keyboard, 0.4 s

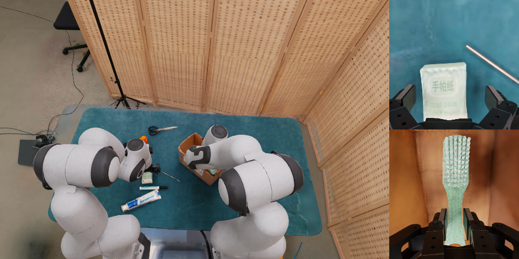R 79 1146 555, -13 99 12, -68 0 -74, 20. L -220 1217 488, 2 100 0, 100 -2 8, 80. Camera 1245, 2 84 54, 100 -2 0

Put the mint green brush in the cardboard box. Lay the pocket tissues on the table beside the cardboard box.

R> f3 x20 L> f2
